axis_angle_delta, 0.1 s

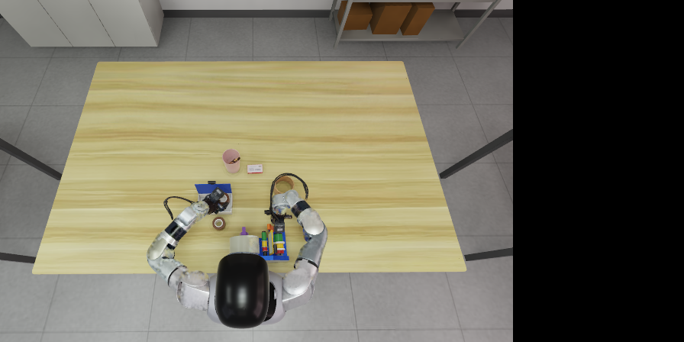R 256 -111 33, -18 0 -98, 6 -100 -2, 20. L 337 111 75, 51 -41 -76, 63 78 1, 52. Camera 14 -26 1101, 40 0 -92, 0 -100 0

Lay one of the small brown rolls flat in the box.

right gripper: 0.0
left position: -0.2 0.3 -2.0; rotation: -0.71 -0.70 0.00 1.0; gripper: 4.5
